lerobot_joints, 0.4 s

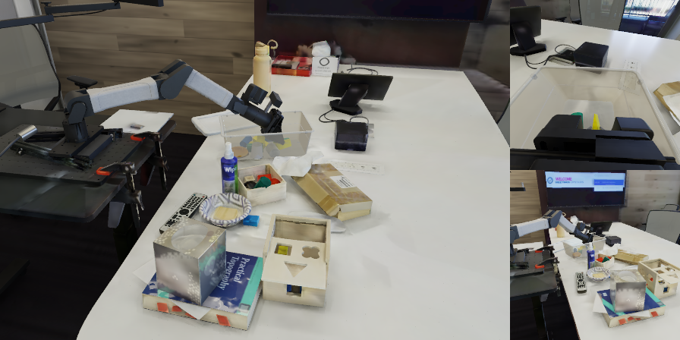R joints 38 177 140 4 18 11, 568 390 42, 81 24 -53, 29 -96 1, 14. Camera 704 -1005 726, -14 85 -50, 99 16 0
{"j1.pos": 38.2, "j2.pos": 177.2, "j3.pos": 139.6, "j4.pos": 3.7, "j5.pos": 18.2, "j6.pos": 11.2, "grip.pos": 19}

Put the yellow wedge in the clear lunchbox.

{"j1.pos": 38.2, "j2.pos": 177.2, "j3.pos": 139.6, "j4.pos": 3.7, "j5.pos": 18.2, "j6.pos": 11.2, "grip.pos": 42}
